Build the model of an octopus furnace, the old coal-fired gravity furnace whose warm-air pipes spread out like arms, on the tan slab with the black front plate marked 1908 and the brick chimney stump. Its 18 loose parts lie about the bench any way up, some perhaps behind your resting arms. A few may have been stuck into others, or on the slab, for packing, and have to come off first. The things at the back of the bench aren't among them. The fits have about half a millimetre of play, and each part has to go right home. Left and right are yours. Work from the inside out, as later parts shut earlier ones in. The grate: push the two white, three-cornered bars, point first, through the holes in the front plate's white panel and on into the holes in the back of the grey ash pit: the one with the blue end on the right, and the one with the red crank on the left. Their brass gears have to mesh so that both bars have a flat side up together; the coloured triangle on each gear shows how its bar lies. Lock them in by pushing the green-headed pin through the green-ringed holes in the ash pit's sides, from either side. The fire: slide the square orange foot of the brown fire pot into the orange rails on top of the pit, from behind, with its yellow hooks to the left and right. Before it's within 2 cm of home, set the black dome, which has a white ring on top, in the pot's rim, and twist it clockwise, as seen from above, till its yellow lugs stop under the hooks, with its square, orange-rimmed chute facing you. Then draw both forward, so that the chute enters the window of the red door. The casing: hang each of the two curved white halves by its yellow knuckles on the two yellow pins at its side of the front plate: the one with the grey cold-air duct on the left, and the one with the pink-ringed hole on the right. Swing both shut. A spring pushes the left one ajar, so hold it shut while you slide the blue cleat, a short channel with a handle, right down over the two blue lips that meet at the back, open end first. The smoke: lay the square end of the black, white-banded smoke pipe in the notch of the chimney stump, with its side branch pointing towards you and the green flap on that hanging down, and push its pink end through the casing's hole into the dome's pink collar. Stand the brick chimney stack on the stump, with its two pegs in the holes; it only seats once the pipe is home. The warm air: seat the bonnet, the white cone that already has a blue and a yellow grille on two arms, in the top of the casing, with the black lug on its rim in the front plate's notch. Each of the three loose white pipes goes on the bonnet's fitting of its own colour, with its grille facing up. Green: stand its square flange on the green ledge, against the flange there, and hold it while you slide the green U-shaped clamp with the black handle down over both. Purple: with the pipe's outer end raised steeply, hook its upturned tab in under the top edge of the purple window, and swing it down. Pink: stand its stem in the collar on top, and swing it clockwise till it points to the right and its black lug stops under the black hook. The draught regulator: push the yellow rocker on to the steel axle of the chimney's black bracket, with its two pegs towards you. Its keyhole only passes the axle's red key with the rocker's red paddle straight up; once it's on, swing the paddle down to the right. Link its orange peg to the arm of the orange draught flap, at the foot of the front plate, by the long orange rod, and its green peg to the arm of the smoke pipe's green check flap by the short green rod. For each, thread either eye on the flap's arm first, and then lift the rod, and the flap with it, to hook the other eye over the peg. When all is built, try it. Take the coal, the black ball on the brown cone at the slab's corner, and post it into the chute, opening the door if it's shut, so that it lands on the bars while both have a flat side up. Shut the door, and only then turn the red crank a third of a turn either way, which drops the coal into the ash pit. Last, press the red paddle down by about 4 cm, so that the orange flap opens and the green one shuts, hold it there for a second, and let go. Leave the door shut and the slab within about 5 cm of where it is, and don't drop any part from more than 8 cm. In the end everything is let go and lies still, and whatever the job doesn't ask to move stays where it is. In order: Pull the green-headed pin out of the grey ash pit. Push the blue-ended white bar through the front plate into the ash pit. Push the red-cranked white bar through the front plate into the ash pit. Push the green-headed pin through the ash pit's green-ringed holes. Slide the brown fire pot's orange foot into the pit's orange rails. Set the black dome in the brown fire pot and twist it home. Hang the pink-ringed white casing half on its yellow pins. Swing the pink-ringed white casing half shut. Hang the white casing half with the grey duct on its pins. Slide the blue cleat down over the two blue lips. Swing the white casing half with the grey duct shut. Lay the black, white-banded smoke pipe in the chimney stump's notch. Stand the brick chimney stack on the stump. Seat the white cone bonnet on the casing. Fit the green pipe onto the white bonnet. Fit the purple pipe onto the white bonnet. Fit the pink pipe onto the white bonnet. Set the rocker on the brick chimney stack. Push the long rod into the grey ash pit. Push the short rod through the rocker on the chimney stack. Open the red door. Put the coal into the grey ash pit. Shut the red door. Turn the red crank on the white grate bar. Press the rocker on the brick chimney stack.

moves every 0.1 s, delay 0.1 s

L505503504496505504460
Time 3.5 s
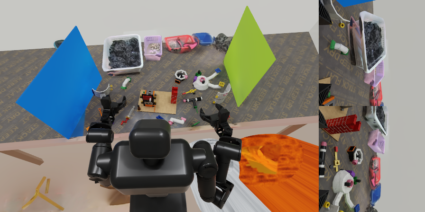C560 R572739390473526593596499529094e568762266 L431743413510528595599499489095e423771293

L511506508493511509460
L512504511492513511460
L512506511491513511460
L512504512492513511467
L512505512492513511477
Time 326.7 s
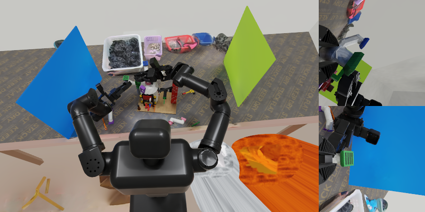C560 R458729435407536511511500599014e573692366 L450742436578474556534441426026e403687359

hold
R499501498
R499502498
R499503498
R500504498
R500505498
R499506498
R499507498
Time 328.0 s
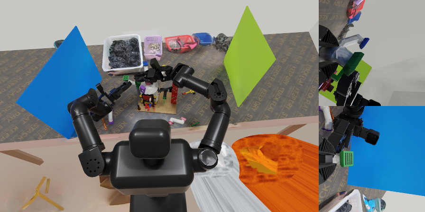C560 R458729434407534511511499599014e573693366 L450742436578474556534441426026e403687359

R501517498
R501516498
R501518498498500498500
R500500500500500500500
hold
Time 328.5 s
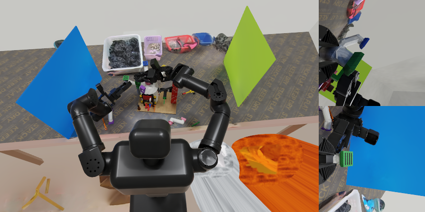C560 R458729434406533511511499599014e573694366 L450742436578474556534441426026e403687359

R500502500
R500502500
R500502500
R500503500
R501504500
R501506500
R501507500
R501508499
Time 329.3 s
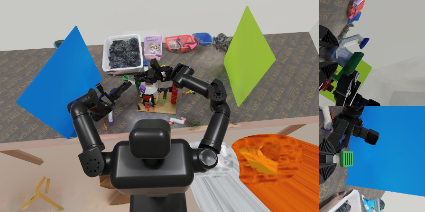C560 R458729434406533511511499599014e573694366 L450742436578474556534441426026e403687359

R501509499
R501511499
R500513500
R501513500
R501515500
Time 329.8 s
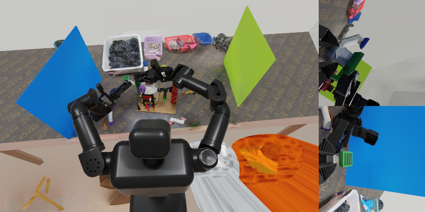C560 R458729434406532511511498599014e573695366 L450742436578474556534441426026e403687359

R502517500
R502519500
R503521500
R503521500
R501513500
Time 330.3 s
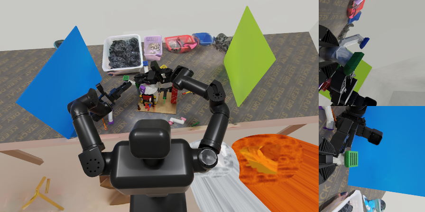C560 R458734434406533511511499599014e573696366 L450742436579474556534441426026e403687359

R500511500
R500511500
R500508500
R501508500
R500500500500500500500
